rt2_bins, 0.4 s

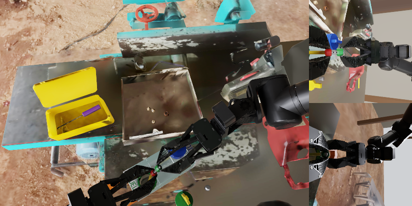R 291 -52 151, -2 96 -27, 100 2 -1, 16. L 290 -23 126, 3 -98 -18, -100 -3 0, 15. Camera 173 34 757, 42 -23 -88, -48 -88 0

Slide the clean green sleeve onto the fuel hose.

0 128 130 125 128 128 128 255 128 128 128 128 128 128 255
